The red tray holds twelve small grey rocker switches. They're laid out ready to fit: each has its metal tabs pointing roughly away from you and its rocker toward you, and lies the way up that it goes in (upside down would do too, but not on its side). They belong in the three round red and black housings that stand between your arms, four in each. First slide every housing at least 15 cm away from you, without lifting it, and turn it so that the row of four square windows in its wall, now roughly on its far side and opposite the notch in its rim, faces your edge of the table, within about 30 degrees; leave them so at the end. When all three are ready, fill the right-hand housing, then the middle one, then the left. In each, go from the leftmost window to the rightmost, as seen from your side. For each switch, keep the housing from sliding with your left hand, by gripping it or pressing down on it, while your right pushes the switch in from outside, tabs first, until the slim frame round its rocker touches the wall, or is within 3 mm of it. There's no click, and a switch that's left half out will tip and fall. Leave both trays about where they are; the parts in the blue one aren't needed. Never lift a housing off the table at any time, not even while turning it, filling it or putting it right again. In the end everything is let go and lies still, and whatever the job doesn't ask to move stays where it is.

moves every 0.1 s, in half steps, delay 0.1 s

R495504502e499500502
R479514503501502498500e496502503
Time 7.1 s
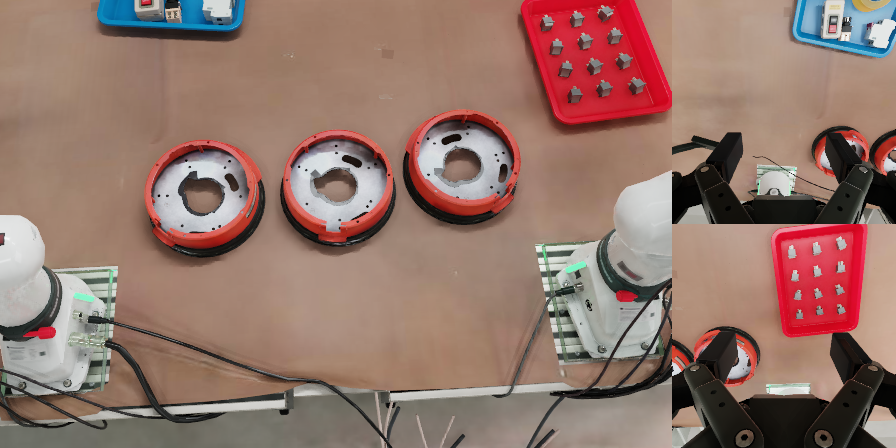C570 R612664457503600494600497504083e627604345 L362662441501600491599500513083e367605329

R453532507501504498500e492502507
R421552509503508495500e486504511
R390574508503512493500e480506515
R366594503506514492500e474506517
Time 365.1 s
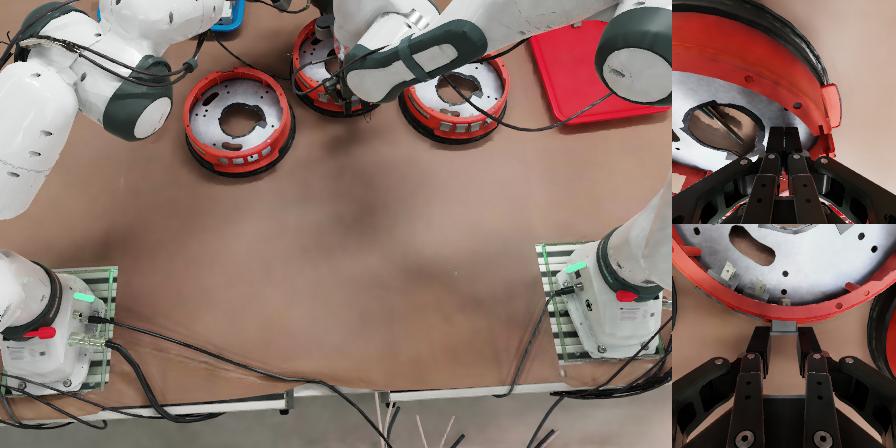C570 R511757410500600500597500526024e590619354 L509761456540591491526498596000e419663365

R495500511 L479584470494504504500
R494500513 L479584470494504504500
R493500514 L479584470494504504500
R492500516 L479584470492504503500
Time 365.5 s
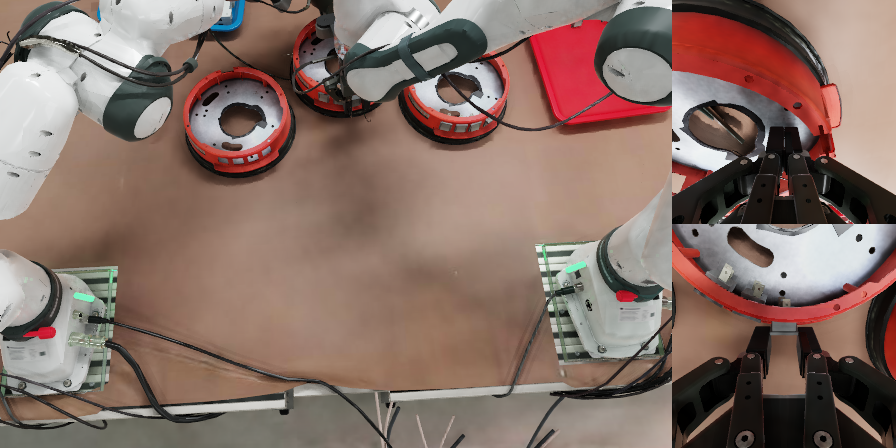C570 R511757410500600500597499526024e590619354 L509761456540591491526498596000e419663365

R491500518 L479584470494504504500
R492500516 L479584470494504504500
R493500514 L479584470492504503500
R494500513 L479584470494504504500
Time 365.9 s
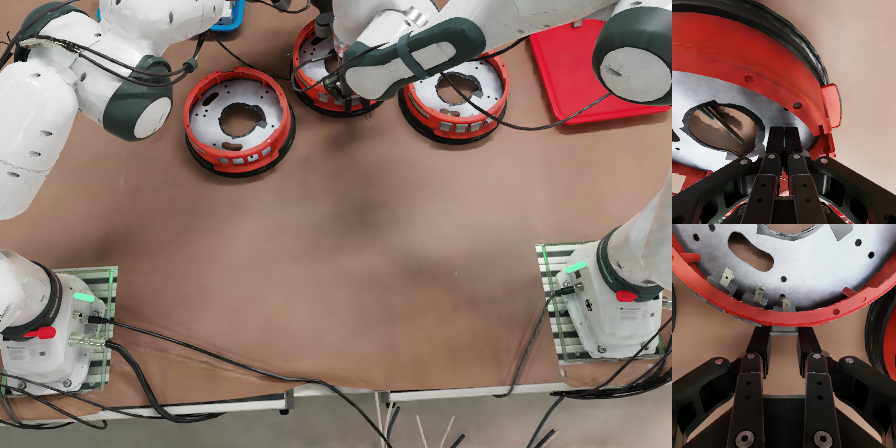C570 R510757411501600500597499526024e589619354 L509761456540591491526498596000e419663365

R495500511 L479584470492504503500
R494500508 L479584470494504504500
R500500500 L479584470494504504500
L479584470492504503500
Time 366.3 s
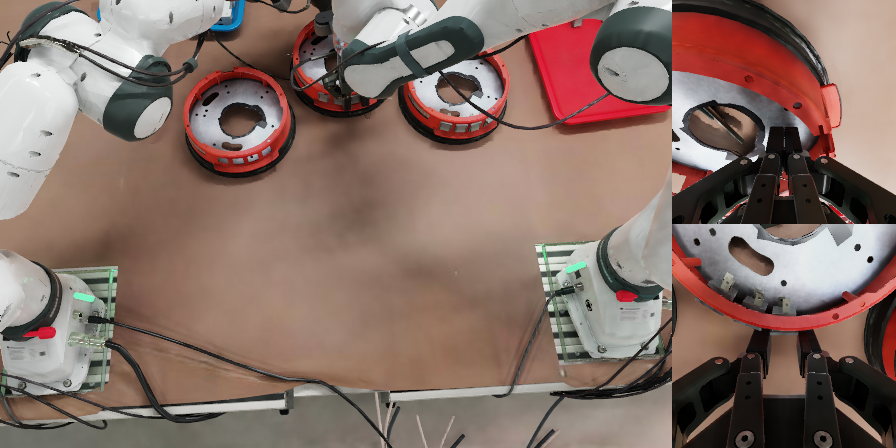C570 R510757412501600500597499526024e589620354 L509761456540591491526498596000e419663365

L479584470492504503500
L479584470492504503500
R500502500 L479584470492504503500
R500504500 L479584470492504503500
R500504500 L479584470492504503500
R500504500 L479584470492504503500
R500504500499500502514 L479584470492504503500
R501504498499500502507 L479584470494504504500
R501504498499500502518 L479584470492504503500
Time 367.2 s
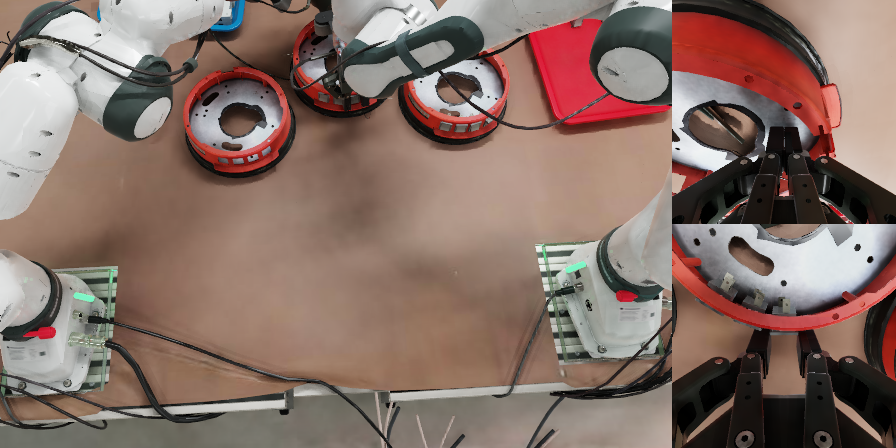C570 R510757412501600500597499526030e589620355 L509761456540591491526498596000e419663365

R499504497499500502512 L479584470492504503500
R498504495499500502509 L479584470492504503500
R497502496 L479584470492504503500
R495502496 L479584470494504504500
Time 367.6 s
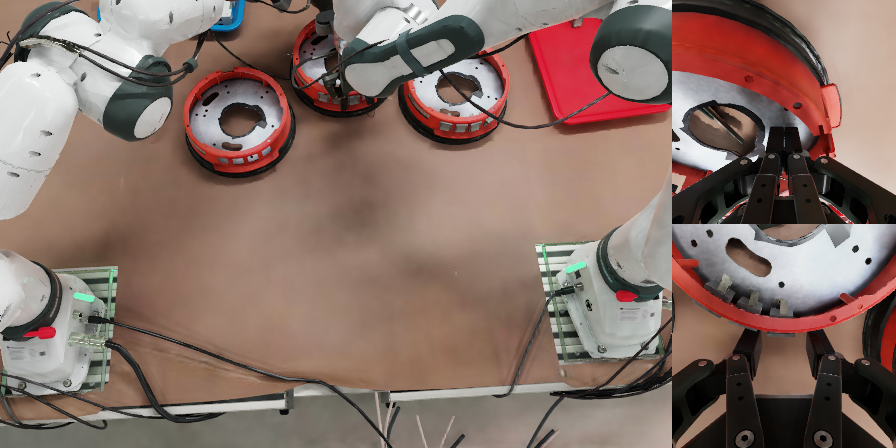C570 R511758412501600500597499526042e589620355 L509761456540591491526498596000e419663365

R497500496 L479584470494504504500
R498500495 L479584470492504503500
R500500496 L479584470492504503500
R502500496 L479584470492504503500
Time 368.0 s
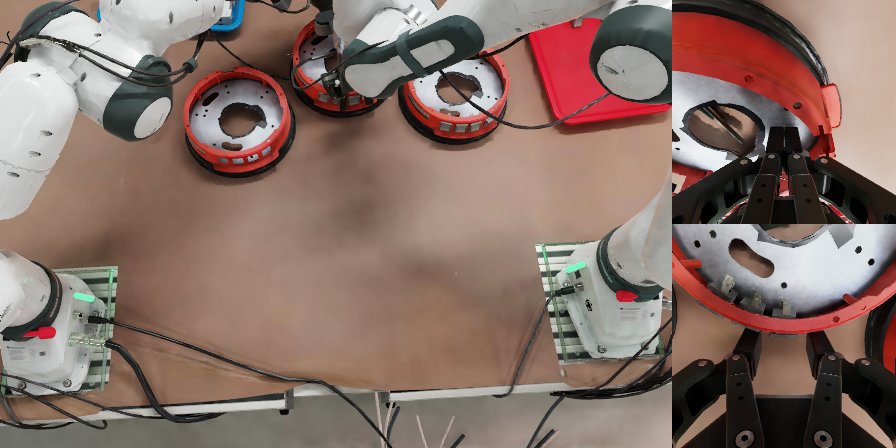C570 R510758412500600500597500526042e589620355 L509761456540591491526498596000e419663365

R502500496 L479584470492504503500
R502500496 L479584470492504503500
R504500486500502500500 L479584470492504503500
R506500478 L479584470492504503500
R504498469500510500500 L479584470492504503500
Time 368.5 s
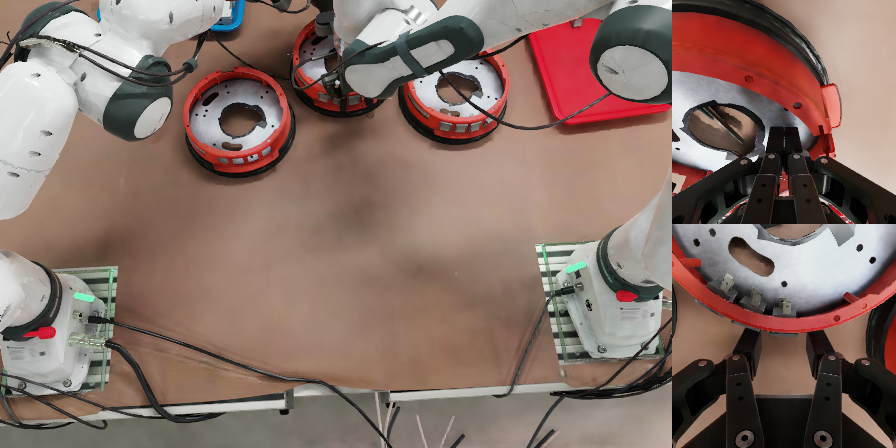C570 R510758411500600500597500526042e589620355 L509761456540591491526498596000e419663365

R504496462501516498500 L479584470492504503500
R504490469501516498500 L479584470492504503500
R504486478503512499500 L479584470492504503500
R504482486503508499500 L479584470492504503500
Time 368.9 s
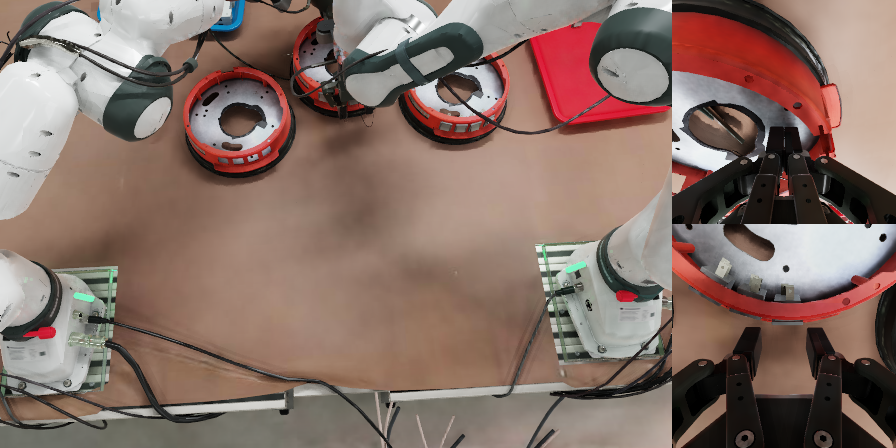C570 R510760407500600499598500522042e589620354 L509761456540591491526498596000e419663365

R506482492503506499500 L479584470492504503500
R508482493 L479584470492504503500
R508484493503506499460 L479584470492504503500
R508484493503504499460 L479584470494504504500
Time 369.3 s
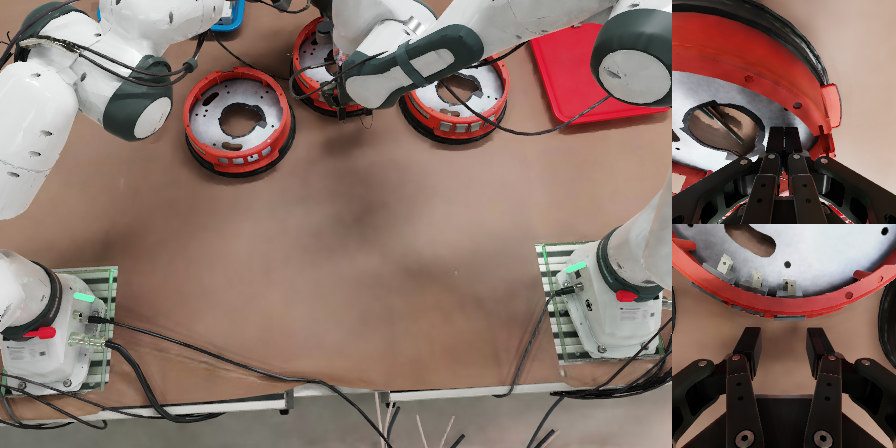C570 R510759407500600499598500520041e589619353 L509761456540591491526498596000e419663365

R507488494501502498460 L479584470492504503500
R505494498501500498475 L479584470492504503500
R504500502501500498489 L479584470494504504500
R503504504 L479584470492504503500
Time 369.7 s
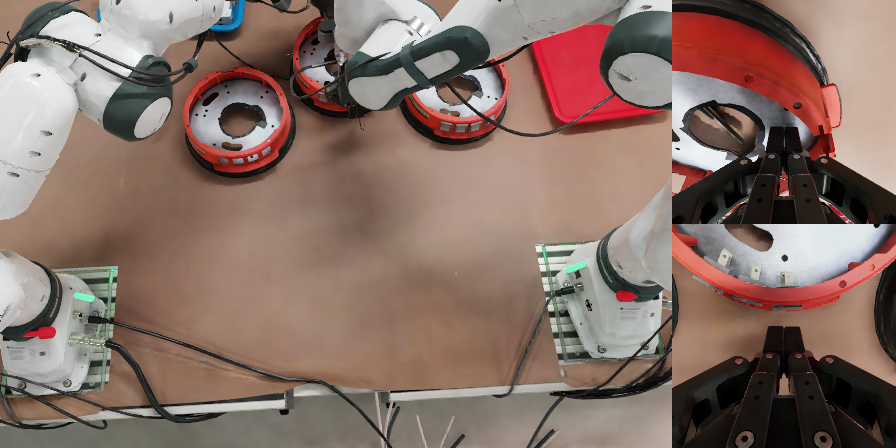C570 R511757406500600500598500519001e590618352 L509761456540591491526498596000e419663365

R501504503 L479584470492504503500
R501504503 L479584470494504504500
L479584470494504504500
L479584470492504503500
L479584470492504503500
L479584470492504503500
R498502508 L479584470494504504500
R498502514 L479584470492504503500
R494502522 L479584470492504503500
R493502525 L479584470494504504500
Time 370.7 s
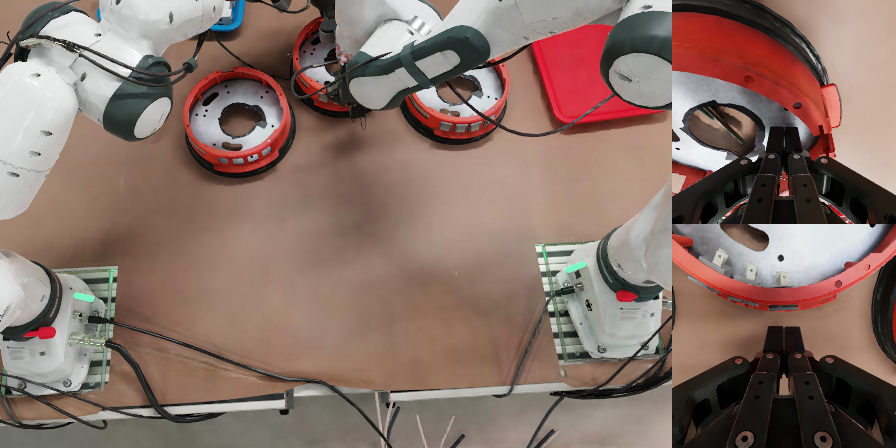C570 R511757407500600500598500518000e590618352 L509761456540591491526498596000e419663365

R491502524 L479584470492504503500
R489504524 L479584470494504504500
R489506524 L479584470492504503500
R489508524 L479584470492504503500
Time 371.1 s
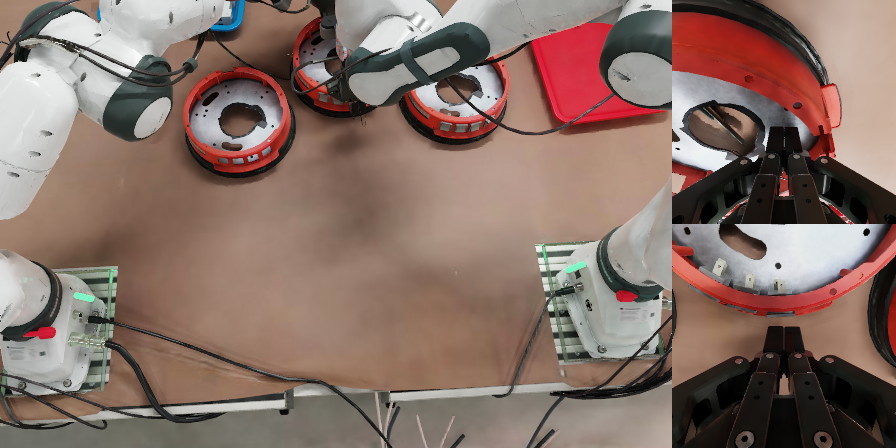C570 R511757408500600501598500518000e590618352 L509761456540591491526498596000e419663365

R489508524 L479584470492504503500
R490508522 L479584470494504504500
R491508518 L479584470494504504500
R492506516 L479584470492504503500
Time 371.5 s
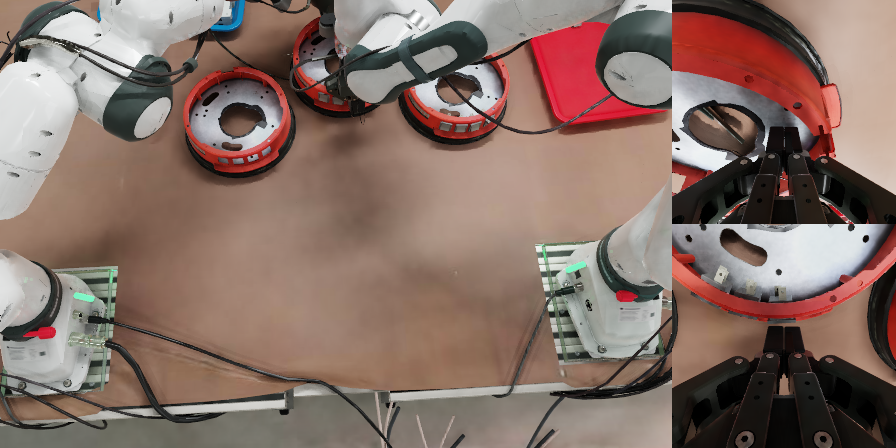C570 R511757409500600501598500517000e589619353 L509761456540591491526498596000e419663365

R493506514 L479584470494504504500
R494506513 L479584470492504503500
R494506508 L479584470492504503500
R494504504 L479584470494504504500
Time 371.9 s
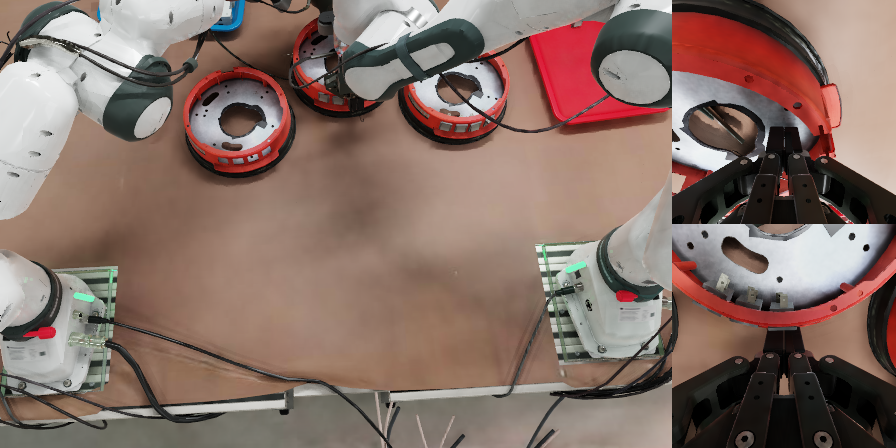C570 R510758411501600500598499519000e589619354 L509761456540591491526498596000e419663365

R496502500 L479584470494504504500
L479584470494504504500
L479584470494504504500
L479584470494504504500
